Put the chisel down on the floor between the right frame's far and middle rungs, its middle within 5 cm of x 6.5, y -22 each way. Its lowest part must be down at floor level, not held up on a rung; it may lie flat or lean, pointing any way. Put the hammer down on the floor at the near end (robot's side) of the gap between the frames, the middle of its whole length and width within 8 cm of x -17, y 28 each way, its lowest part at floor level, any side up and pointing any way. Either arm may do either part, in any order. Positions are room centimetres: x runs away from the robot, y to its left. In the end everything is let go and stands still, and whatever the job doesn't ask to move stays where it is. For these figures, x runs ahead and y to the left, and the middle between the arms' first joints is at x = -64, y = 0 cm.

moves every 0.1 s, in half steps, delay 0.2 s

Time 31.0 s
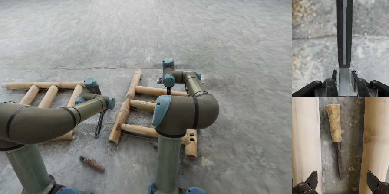C548 R549711440514599497520500598088 L415727409500600500400500501029

L501506464
L501502490
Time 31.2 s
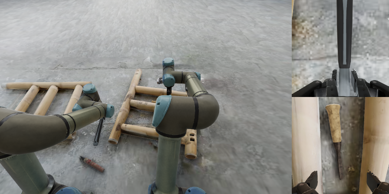C548 R549711440514599497520500598088 L416728399500600500400500501029

hold
hold
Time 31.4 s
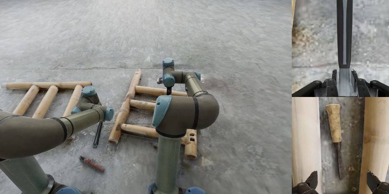C548 R549711440514599497520500598088 L416728396500600500400500501029

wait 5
L500512500
L500522500
L500528500
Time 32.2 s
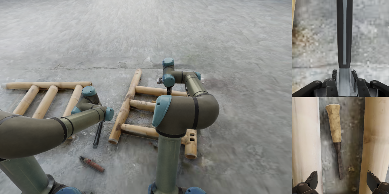C548 R549711440514599497520500598088 L416728396500600500400500501029

L500524500
L500520500
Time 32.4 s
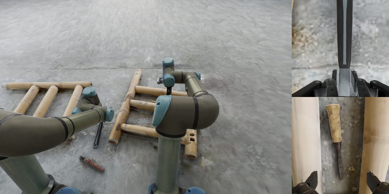C548 R549711440514599497520500598088 L416730396500600500400500501029

L500516498
L500508498
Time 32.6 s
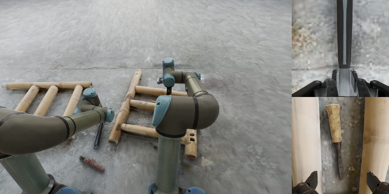C548 R549711440514599497520500598088 L416732396500600500400500501029

hold
L500500500500500500519
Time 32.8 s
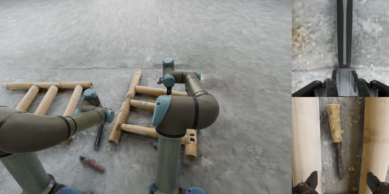C548 R549711440514599497520500598088 L416734396500600500400500501029

L500502500500500500519
L500500500500500500519
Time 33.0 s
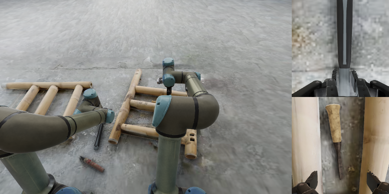C548 R549711440514599497520500598088 L416734396500600500400500501029

L500502500498500500512
hold
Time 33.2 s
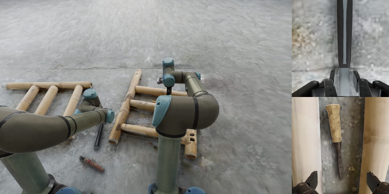C548 R549711440514599497520500598088 L416734396500600500400500501042

hold
hold
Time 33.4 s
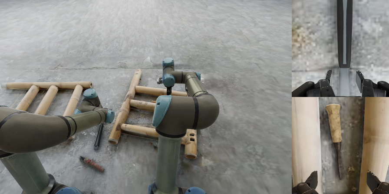C548 R549711440514599497520500598088 L416734396500600500400500501048

hold
hold
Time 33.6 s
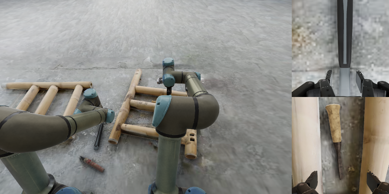C548 R549711440514599497520500598088 L417734396500600500400500501048

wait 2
L500488500500500500539
L500478500500500500539
L500468500502500500538
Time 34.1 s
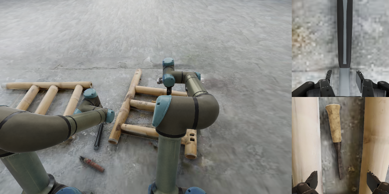C548 R549711440514599497520500598088 L416734396500600499400500501049

L500468502502500500525
L500468502502500500513
